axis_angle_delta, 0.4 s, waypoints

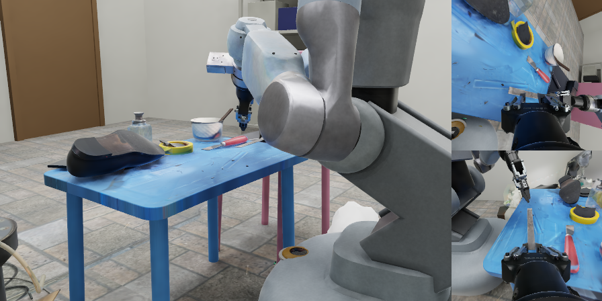R 330 -234 35, -10 82 -57, 100 7 -7, 19. L 316 -81 97, 37 -62 -69, 20 -68 71, 31. Camera -202 897 274, 49 -84 -22, -86 -51 -1

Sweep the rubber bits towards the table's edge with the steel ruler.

right position: -1.7 1.9 0.5; rotation: 0.26 0.47 -0.85 16.4; gripper: 0.5
left position: 0.1 0.0 0.0; rotation: 0.80 0.15 0.57 0.2; gripper: 3.0
